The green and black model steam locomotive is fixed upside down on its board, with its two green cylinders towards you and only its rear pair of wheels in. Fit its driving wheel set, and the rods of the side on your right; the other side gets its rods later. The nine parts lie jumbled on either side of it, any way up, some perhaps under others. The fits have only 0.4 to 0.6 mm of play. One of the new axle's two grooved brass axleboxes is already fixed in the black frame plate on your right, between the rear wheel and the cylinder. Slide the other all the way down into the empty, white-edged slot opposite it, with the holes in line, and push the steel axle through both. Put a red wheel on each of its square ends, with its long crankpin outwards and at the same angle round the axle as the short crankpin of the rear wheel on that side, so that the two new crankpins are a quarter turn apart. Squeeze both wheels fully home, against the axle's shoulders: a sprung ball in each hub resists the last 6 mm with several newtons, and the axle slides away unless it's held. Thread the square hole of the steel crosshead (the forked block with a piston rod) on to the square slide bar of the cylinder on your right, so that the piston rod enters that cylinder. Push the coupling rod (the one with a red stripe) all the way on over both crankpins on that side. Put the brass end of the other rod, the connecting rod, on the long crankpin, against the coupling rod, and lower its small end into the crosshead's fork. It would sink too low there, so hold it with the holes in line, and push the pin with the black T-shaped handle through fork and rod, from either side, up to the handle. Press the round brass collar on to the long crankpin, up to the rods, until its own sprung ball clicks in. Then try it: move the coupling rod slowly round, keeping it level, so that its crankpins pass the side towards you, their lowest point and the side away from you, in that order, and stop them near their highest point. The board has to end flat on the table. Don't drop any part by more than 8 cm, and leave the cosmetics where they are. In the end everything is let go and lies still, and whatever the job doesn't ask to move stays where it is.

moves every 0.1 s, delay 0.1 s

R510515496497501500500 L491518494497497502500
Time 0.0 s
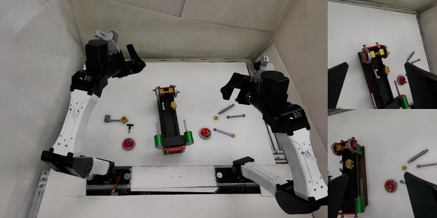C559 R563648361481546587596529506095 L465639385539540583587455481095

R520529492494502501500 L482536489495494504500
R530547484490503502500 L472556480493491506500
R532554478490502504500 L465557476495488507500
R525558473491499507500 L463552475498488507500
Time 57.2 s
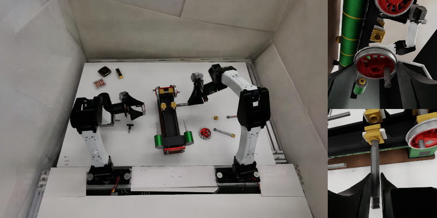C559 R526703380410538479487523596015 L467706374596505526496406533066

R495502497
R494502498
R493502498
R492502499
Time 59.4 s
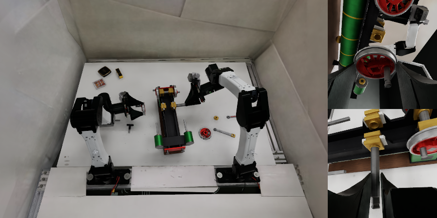C559 R523703379410537479488526596015 L467706374596505526496406533066

R494502499504499501490
R495502499503499501490
R495502500503499501490
R500500500500500500490
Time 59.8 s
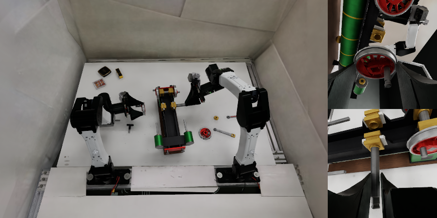C559 R523703379410537479489526596015 L467706374596505526496406533066

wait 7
R499500500502499501490
R499500500503498502490
R496500500503498502490
R493499500503498502490
R493499500
R490500500
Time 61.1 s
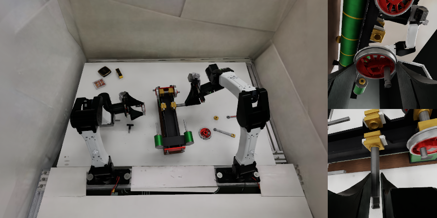C559 R523703379410537479488525596015 L467706374596505526496406533066

R487499499
R487499499502499502490
R484500499503498502490
R486499500
R495499500
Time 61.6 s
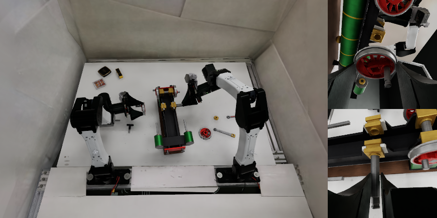C559 R519703379410536478486523596015 L467706374596505526496406533066

R496499500
R494499500
R495499500
R493499500
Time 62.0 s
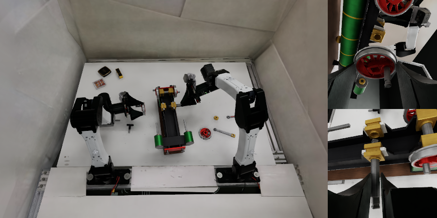C559 R517703379409536478487525596015 L467706374596505526496406533066

R491499500
R491499500
R489499500503500500490
R487499499504499501490
